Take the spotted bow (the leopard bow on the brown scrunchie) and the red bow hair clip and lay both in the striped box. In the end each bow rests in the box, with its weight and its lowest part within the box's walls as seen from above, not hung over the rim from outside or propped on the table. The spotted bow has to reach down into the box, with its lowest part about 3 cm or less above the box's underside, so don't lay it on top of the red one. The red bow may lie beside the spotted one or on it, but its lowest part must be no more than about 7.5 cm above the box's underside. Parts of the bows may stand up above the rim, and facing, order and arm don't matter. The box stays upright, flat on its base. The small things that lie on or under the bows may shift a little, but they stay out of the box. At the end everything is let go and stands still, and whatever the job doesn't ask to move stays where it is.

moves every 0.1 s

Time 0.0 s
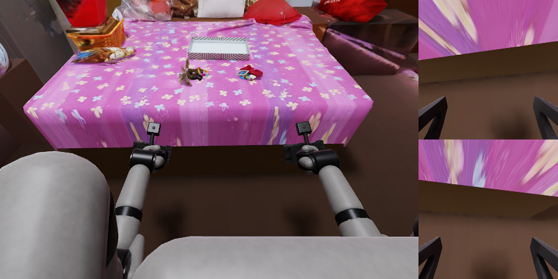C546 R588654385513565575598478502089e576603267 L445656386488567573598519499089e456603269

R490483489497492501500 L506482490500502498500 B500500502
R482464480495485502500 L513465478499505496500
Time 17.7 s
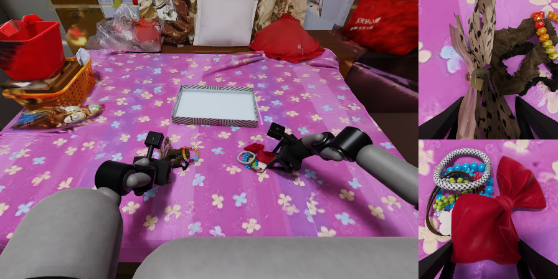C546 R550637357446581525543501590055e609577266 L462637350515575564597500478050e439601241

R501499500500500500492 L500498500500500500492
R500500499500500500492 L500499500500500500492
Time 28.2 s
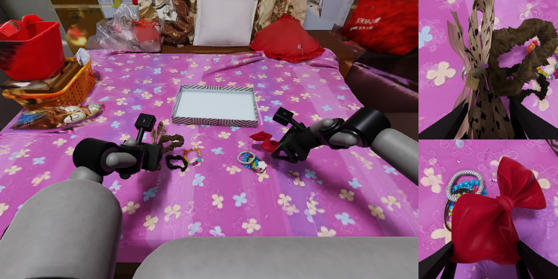C546 R551623356451581532556502583054e612573266 L459623353516575564597500475039e433597247

R491490520500511500500 L511491527501496500500
R486485526501513501500 L512487535501495500500
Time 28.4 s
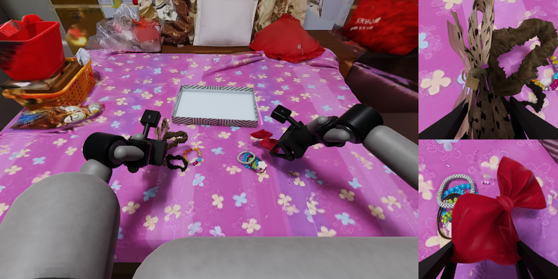C546 R550622360455582535563502578054e609576268 L462622358515575564597500478039e436598253

R483484528502512501500 L510487537502495501500
R483489527501512501500 L511492537501496500500e529505535
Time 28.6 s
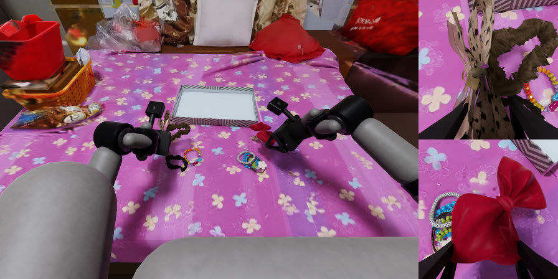C546 R548621365458582539569501572054e604579272 L464620365512575565598501481039e440599260

R482491528501512501500 L512495537501496500500e532505533
R483492530501513501500 L516496536501496499500
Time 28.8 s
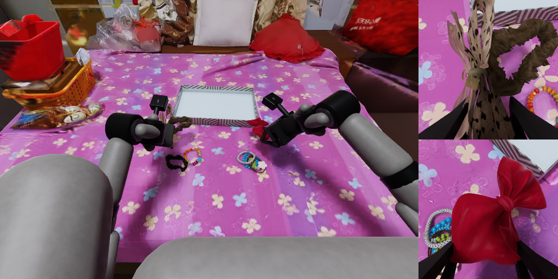C546 R545620370461582543576501565054e598583277 L466620372510575566599501484039e446600266

R482493531501513501500 L518497536501497499500
R481495530501513501500 L513497537501497500500
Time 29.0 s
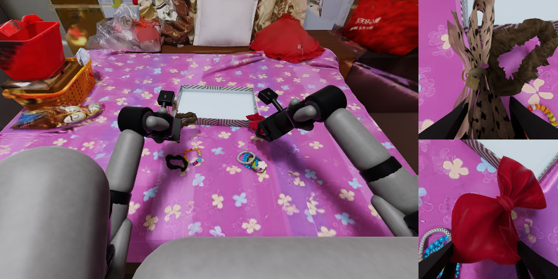C546 R543620376466581547582501558054e591586281 L469620378510575566599500485039e450599272

R481495530501512501500 L513496537501497500500e528493530
R481495530501512501500e463502523 L514496537501496500500e532493529
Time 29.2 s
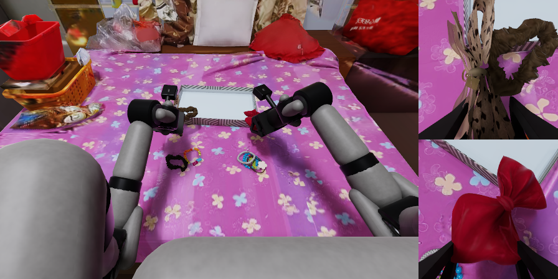C546 R540621382470581550586501550054e583588285 L470620385506574567599502488039e455597278

R482494530501513500500 L520497536501497498500
R481493530501513501500 L519498536501497499500
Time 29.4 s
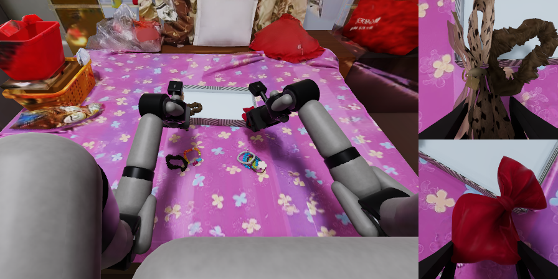C546 R537621387475582552590501543054e576588289 L474621392506574567600500490039e460595283

R480492530501513502500 L515496537501497500500
R483493531501513501500 L515495537501497500500e530481528
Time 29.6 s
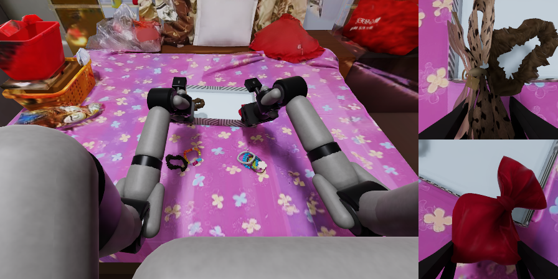C546 R534621393480582554594501534054e567587293 L477621399504574567600501493039e465592289

R482495531501513501500 L516497537502497500500e533480527
R480496532502513501500 L520500536502497498500
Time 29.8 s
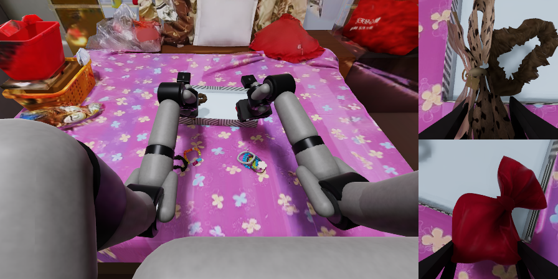C546 R532622399485582556597500525054e559585296 L480621406503573568600501495039e471588294

R483496526501511501500 L516502529
R483500522501510501500 L511504525500498500500
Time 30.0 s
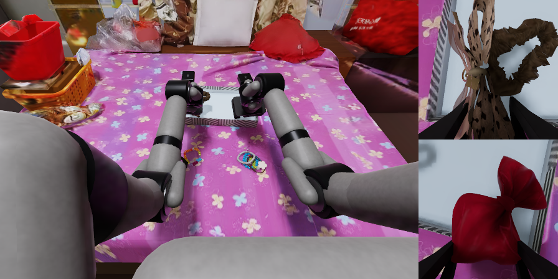C546 R529623404490581557599501517054e552582299 L482623412502573568600501497039e474584298

R487504520501510501500e463483510 L508508522501498500500
R488506516501508501500e465482509 L508510517500498500500e520478515
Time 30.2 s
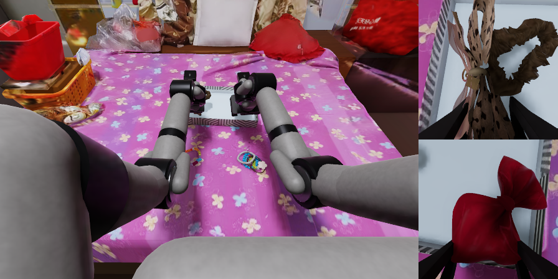C546 R530625408496581558600499509054e547579301 L483625416500573569600501499039e477579301

R485501509500503503500 L506505510e516487508
R488503505500502502500 L508504506
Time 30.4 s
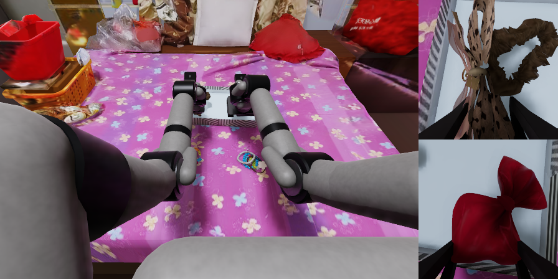C546 R527626409496581558600500507054e543577302 L484627417500573569600501500039e480577303

R494502507501503501500 L508505506
R496506505501503500500 L503510504500499500500
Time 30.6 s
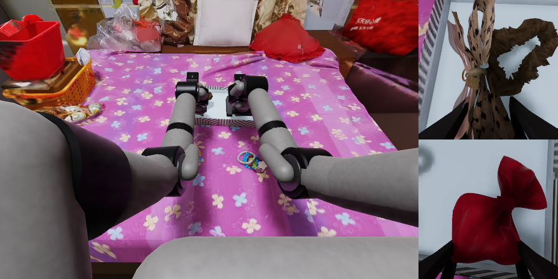C546 R526628410496581559600501505054e541575303 L485628418500573569600500499039e481575304

R496505504500502500500e486490502 L501508503
R497502504500502500500e486489503 L503505503
